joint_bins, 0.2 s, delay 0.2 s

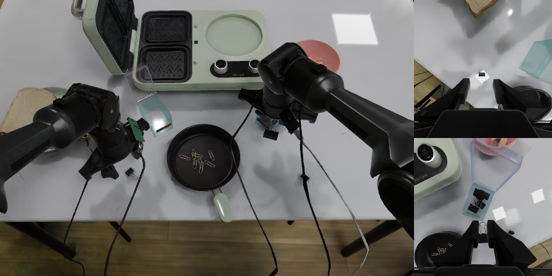R joints 26 112 -87 -14 64 58, 380 -141 87, 18 -15 -97, -42 -91 6, 13. L joints -22 100 -61 -2 55 -67, 290 184 56, -1 1 -100, 75 -66 -1, 44. Camera 17 10 680, 47 0 -88, -1 -100 0

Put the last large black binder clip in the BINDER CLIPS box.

129 132 121 124 130 145 0 128 128 128 128 128 128 138
